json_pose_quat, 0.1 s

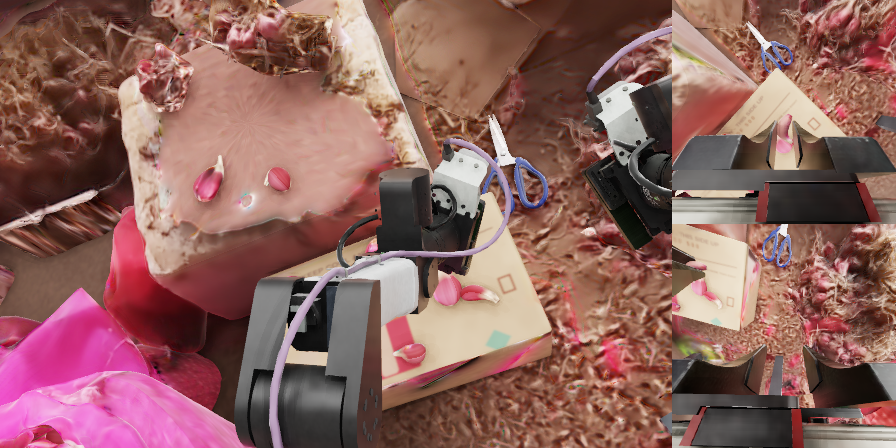R 232 -258 330, 51 1 -86, 2 -100 -1, 58. L 362 -77 240, 35 -57 -74, -86 -51 -1, 24. Camera 2 3 1114, 49 6 -87, -46 -83 -31
{"right": {"position": [0.232, -0.258, 0.330], "rotation": [0.005, -0.965, -0.009, -0.262], "gripper": 0.058}, "left": {"position": [0.362, -0.077, 0.240], "rotation": [0.174, 0.810, -0.464, 0.315], "gripper": 0.024}}

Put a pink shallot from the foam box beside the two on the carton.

{"right": {"gripper": 0.059}, "left": {"position": [0.360, -0.070, 0.205], "rotation": [0.161, 0.823, -0.453, 0.302], "gripper": 0.018}}
